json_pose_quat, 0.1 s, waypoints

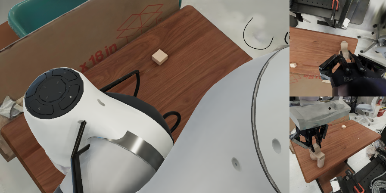R 474 235 105, -4 -2 -100, -23 97 -1, 29. Camera 259 283 822, 38 -28 -88, -60 -80 0
{"arm": {"position": [0.474, 0.235, 0.105], "rotation": [0.021, 0.118, -0.993, 0.005], "gripper": 0.029}}

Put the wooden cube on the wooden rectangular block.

{"arm": {"position": [0.477, 0.236, 0.100], "rotation": [0.023, 0.118, -0.993, 0.005], "gripper": 0.000}}
